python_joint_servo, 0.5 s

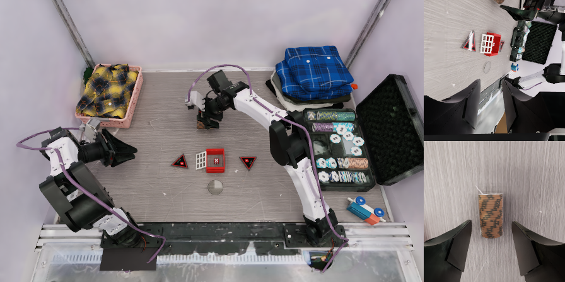R joints 34 138 121 -43 -26 -51, 440 57 58, 11 62 -77, 99 0 14, 56. L joints 37 83 55 -63 63 8, 244 304 159, 53 -71 -46, 18 -44 88, 33. Camera -179 21 955, 50 2 -87, 0 -100 -2
right.servo_j([0.597, 2.411, 2.105, -0.745, -0.460, -0.894])
right.gripper.move(0.056)
left.servo_j([0.649, 1.450, 0.956, -1.099, 1.093, 0.142])
left.gripper.move(0.033)

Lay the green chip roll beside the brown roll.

right.servo_j([0.472, 2.242, 2.089, -1.006, -0.450, -1.052])
right.gripper.move(0.055)
left.gripper.move(0.034)
